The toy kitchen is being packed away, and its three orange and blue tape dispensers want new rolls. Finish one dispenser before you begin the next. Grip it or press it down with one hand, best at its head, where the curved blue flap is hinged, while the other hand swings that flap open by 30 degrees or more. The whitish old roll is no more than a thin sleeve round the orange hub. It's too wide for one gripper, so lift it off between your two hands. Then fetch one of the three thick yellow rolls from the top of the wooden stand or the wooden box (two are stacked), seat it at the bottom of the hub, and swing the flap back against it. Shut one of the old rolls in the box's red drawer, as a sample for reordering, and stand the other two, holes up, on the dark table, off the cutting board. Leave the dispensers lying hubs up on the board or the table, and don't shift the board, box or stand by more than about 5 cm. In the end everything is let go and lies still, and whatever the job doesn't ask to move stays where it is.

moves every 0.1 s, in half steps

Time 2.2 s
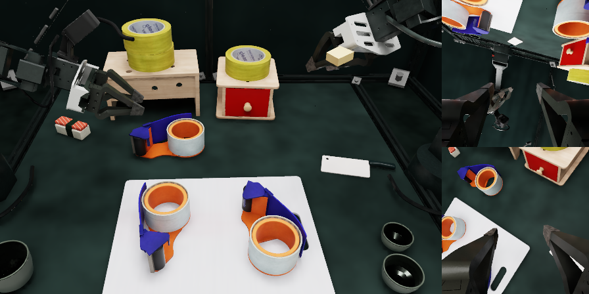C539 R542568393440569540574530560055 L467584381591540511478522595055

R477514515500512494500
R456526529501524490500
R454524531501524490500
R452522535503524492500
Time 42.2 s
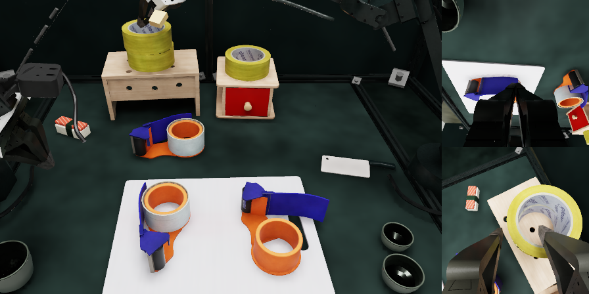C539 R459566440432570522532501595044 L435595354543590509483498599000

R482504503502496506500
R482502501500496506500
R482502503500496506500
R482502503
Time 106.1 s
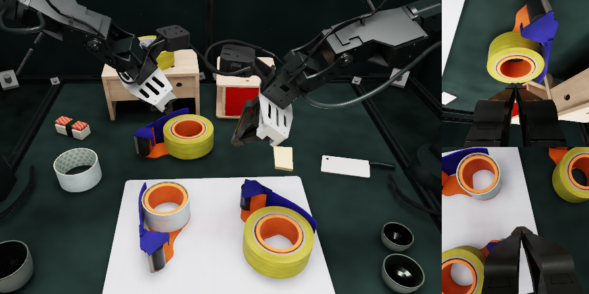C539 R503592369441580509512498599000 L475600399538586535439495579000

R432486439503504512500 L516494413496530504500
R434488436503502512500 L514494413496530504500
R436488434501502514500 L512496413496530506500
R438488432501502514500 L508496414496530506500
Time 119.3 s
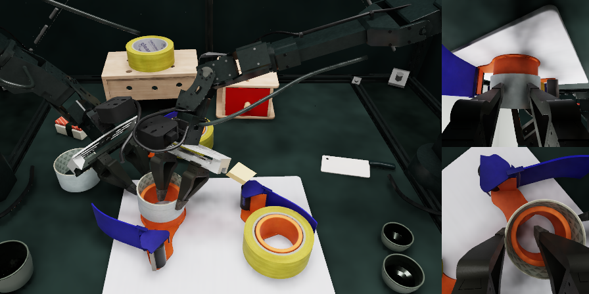C539 R477611351471582450416503555033 L468614361566561457552503585030

R495406516 L512410493504504494500
R495430516 L512434495505504492500
R495456516 L510460495503504492500
R493474518 L510476495502504494500
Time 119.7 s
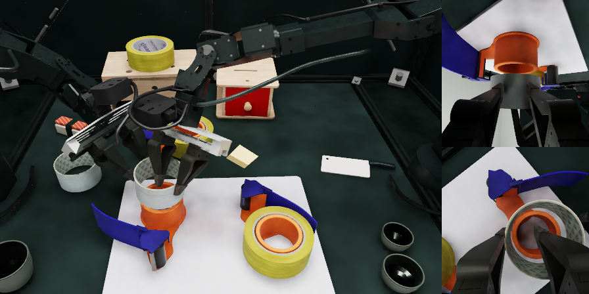C539 R477602350471582450416503554033 L468606361566561457553502584030

R493478518 L510480495
R495482516 L510480495
R495488514 L512480495
R495492514 L512480495
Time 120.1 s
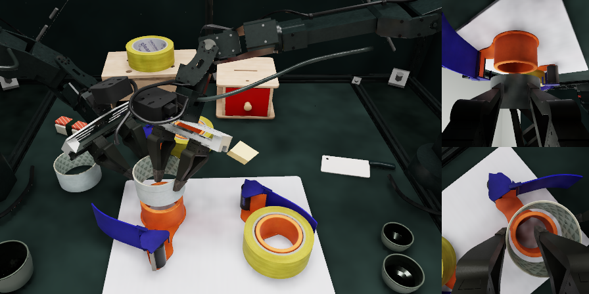C539 R477600350470581450416502555033 L468605361566561457554501584030

R495496514 L510484495
R495496514 L510484495
R495496514 L510484495
R502496506502502502467 L508486495
R508498501502502500467 L508484495
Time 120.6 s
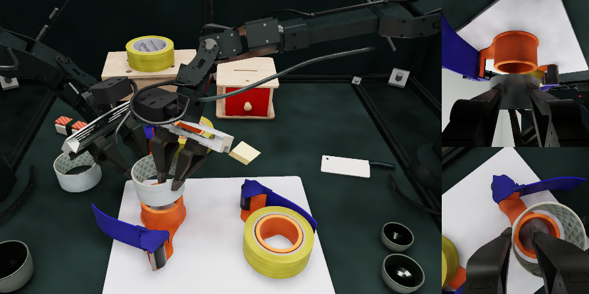C539 R478599349470581450416502554021 L468605361566562457554501584030

R510498501502504502480 L508484497
R509504509500506500500 L508482497
R514506503 L506482498
R518504495 L502482500
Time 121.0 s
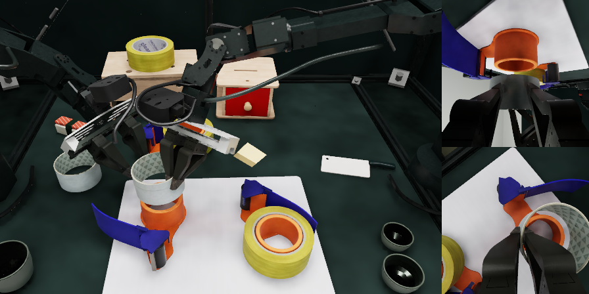C539 R480598348469581451416501555002 L468604361566561456555500584030

R514500495 L479476517
R512496493 L456470531
R513500491 L460480531
R536494502500502496499 L464492500499502508500
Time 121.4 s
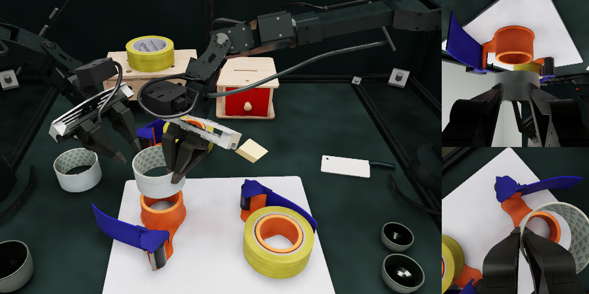C539 R480596349467581452418500557002 L463599365567560456555500584030

R555482516500504498499 L466500466499508516500
R566476526500506496499 L463500452499514518500
R568488536498510496499 L463502452503514518500
R567500542498514494499 L463500458505512518500
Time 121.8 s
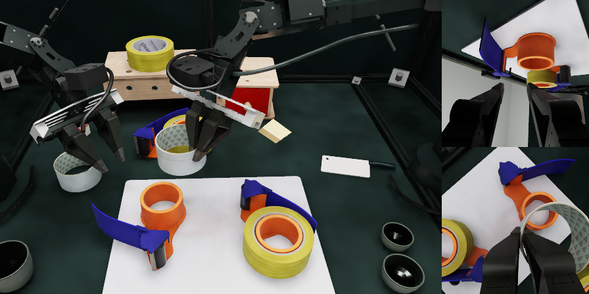C539 R489590357462581454422499562002 L457599358558566452559508581030

R565506546498516494499 L464498462505512518500
R563516548498518494499 L464496468507510516470
R561520550498520494499 L468494474509508517470
R559526548498520494499 L469494478511506515484
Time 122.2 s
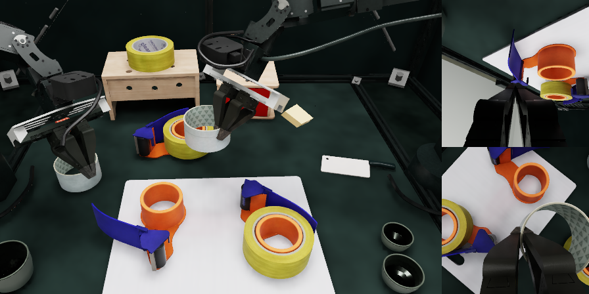C539 R498588369456580459431498572002 L450600352547574451561513578000

R557532550496520494499 L469494482513504513500
R557538550497522492499 L471494488513502511500
R557542548497524492499 L473492490513502511500
R553546546496524494499 L474490494515498509500
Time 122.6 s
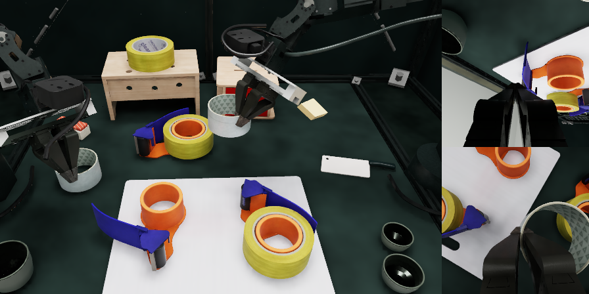C539 R507590381450580467443498582002 L443599350539581456560514579000

R553552548496526494499 L476490498515496509500
R547552543496524494499 L478490501516498507500
R541560541497524492499 L482488507516494505500
R537568542497526492499 L481484509518492503500
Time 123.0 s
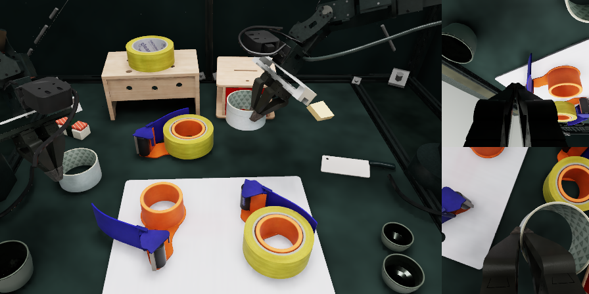C539 R514595392444579476458498591002 L438599350535587465556511582000

R534566536495522492499 L485484509516492501500
R508572531495518492499 L489482511516492497500
R486580525497516492499 L491480515516488495500
R477584519497512490499 L493480514514488495500
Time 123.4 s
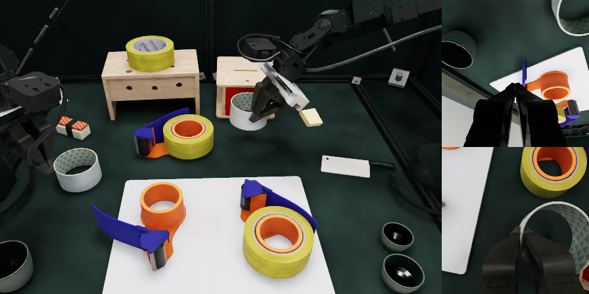C539 R513603402441579484472499596002 L434596352536590475550504587000

R490592503497504490499 L499484508510494497500
R501596490497498492499 L506490504506498496500
R507582482497498492499 L508492503
R509564479495498492499 L508494501
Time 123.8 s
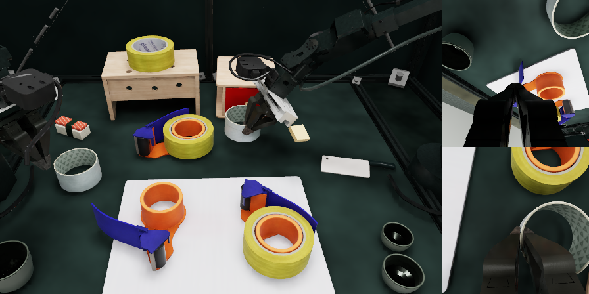C539 R511612404440579486474498597002 L433596353537590479549500587000

R511548479495496490499 L508494501
R513538479495496490499 L508494499
R513534479497496492499 L508494499
R514534477497494492499 L506496500
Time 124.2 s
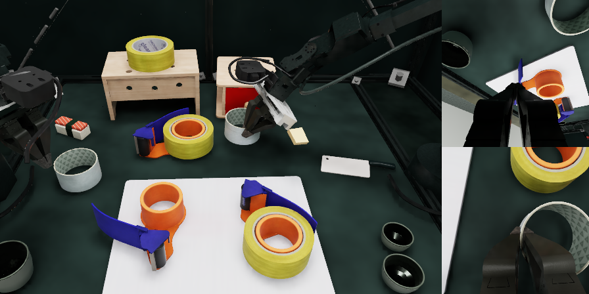C539 R511614404440579486475498597002 L434595353538590479549499587000

R514532477497494492519
R512530477497494490519
R509524481497496492514
R505516482496496496500
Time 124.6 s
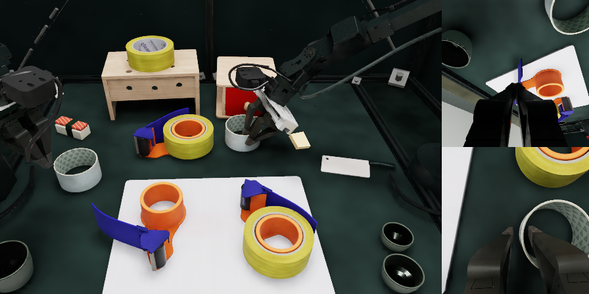C539 R512617403443581484473500596020 L434595353538590479549499587000

R503510488
R502504494
hold
R500482498
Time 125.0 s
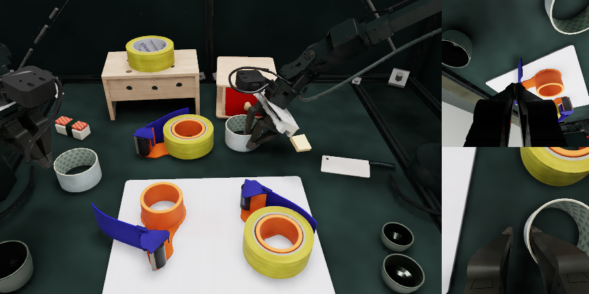C539 R513618401444581483473502596020 L434595353538590479549499587000

R500468500
R498458502
R492454505
R490458505
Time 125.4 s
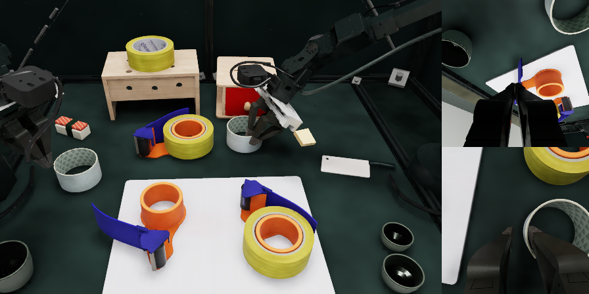C539 R514614401446582482472503596020 L434595353538590479549499587000

R490462505
R490464505
R490464505
R490464505
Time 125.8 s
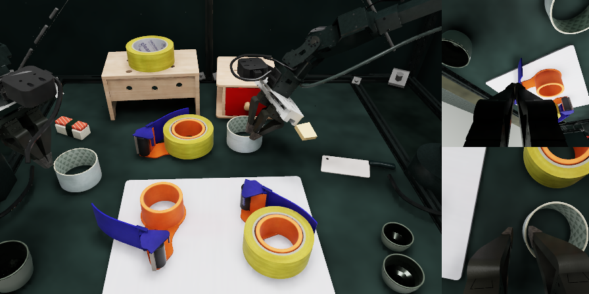C539 R514611401446582482472503596020 L434595353538590479549499587000

R490466505
R490474505
R490478505
R490480505
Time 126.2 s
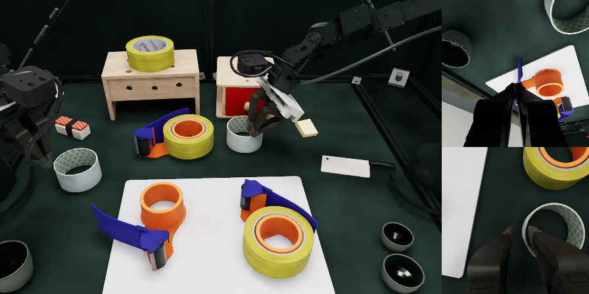C539 R514609401446582482472503596020 L434595353538590479549499587000

R490480505
R490482505
R490482505
R494486504
R496492502
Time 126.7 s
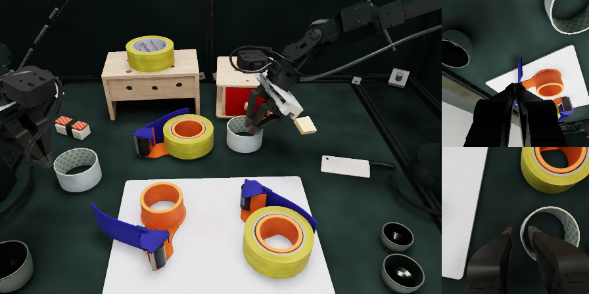C539 R513607401444581483472502596020 L434595353538590479549499587000

R498496502
hold
hold
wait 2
R511464515500508498500
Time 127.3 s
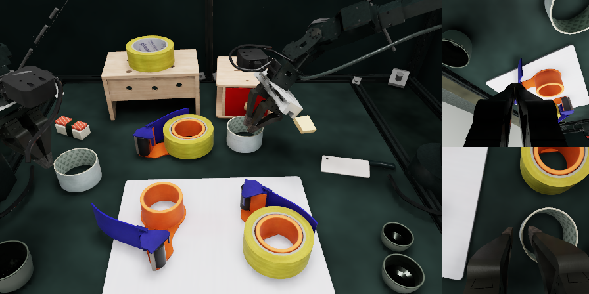C539 R513607401444581483472501596020 L434595353538590479549499587000

R522428527500514498500
R496408556502524498500
R467412580504532498500
R453434579504530498524
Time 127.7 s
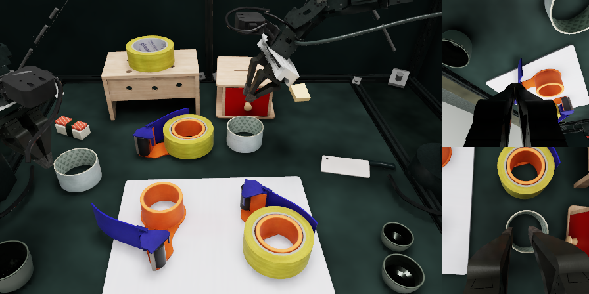C539 R510591410443582491488502599025 L434595353538590479549499587000

R453452571504526498524
R454462567504524498514
R469476548502516498500
R467478548502516498500
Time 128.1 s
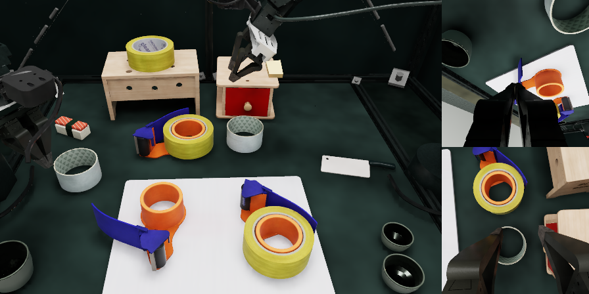C539 R503585419443582500501501600044 L434595353538590479549499587000

R460476556502520500500
R454470565504524500500
R469478550504518500500
R467480550504518502500
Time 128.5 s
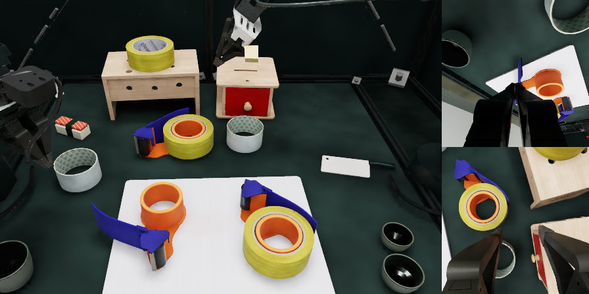C539 R496580427443582507512500599044 L434595353538590479549499587000

R458478557502520502500
R450472567502524504500
R469480550504518502500
R467484552504518504500
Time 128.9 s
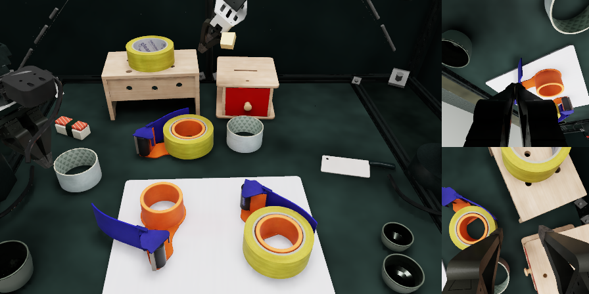C539 R489577435443581514523500597044 L434595353538590479549499587000

R458482559504522506500
R449480569504526506500
R467482552504518504500
R467486552504516504500
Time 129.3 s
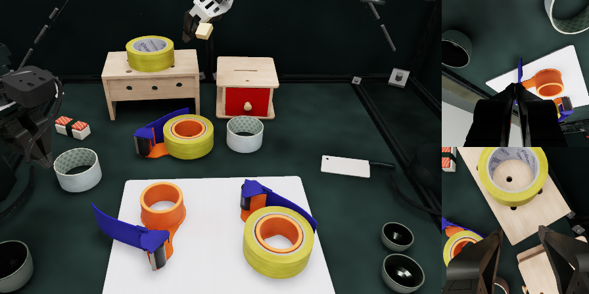C539 R481574443442579522536500593044 L434595353538590479549499587000

R456490559504520506500
R452492565503522508500
R466492554504518506500
R473496542504512504500
